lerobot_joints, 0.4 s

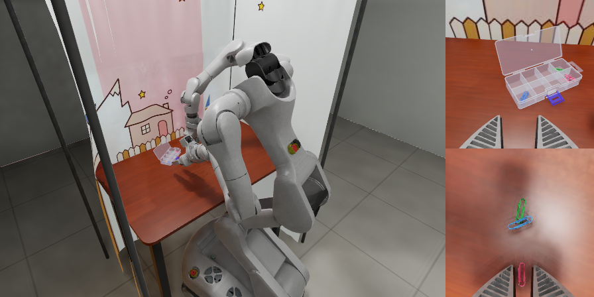R joints 50 -33 -133 -96 -20 30 46, 447 -133 16, 0 0 -100, -11 99 0, 17. L joints 81 7 33 -142 -10 57 35, 420 27 68, 78 -10 -62, -12 -99 0, 37. Base. Camera -452 791 923, 50 -66 -56, -80 -60 0
{"right_j1.pos": 50.4, "right_j2.pos": -32.8, "right_j3.pos": -132.5, "right_j4.pos": -96.3, "right_j5.pos": -19.6, "right_j6.pos": 29.6, "right_j7.pos": 45.8, "right_grip.pos": 15, "left_j1.pos": 80.8, "left_j2.pos": 6.5, "left_j3.pos": 32.6, "left_j4.pos": -142.3, "left_j5.pos": -10.1, "left_j6.pos": 56.6, "left_j7.pos": 34.6, "left_grip.pos": 31, "forward.pos": 0.0, "left.pos": 0.0, "turn_left.pos": 0.0}

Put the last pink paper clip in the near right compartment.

{"right_j1.pos": 50.2, "right_j2.pos": -32.7, "right_j3.pos": -132.5, "right_j4.pos": -96.0, "right_j5.pos": -19.9, "right_j6.pos": 29.9, "right_j7.pos": 45.3, "right_grip.pos": 7, "left_j1.pos": 80.8, "left_j2.pos": 6.5, "left_j3.pos": 32.6, "left_j4.pos": -142.3, "left_j5.pos": -10.1, "left_j6.pos": 56.6, "left_j7.pos": 34.6, "left_grip.pos": 32, "forward.pos": 0.0, "left.pos": 0.0, "turn_left.pos": 0.0}
